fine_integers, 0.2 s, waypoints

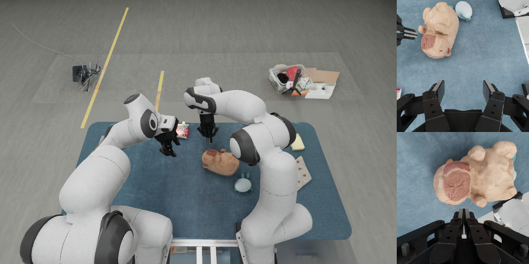R 449 -33 183, -65 -12 -75, -29 -87 39, 1. L 338 134 299, -15 -41 -90, -98 18 8, 56. Camera -118 30 1163, 54 0 -84, 0 -100 0
44939,-3275,18282,26372,-6052,-9354,124,33849,13390,29922,17689,-20840,3101,5598

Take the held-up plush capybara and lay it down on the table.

45518,-3707,17642,26382,-5807,-9680,4124,33849,13385,29923,17689,-20841,3110,5600
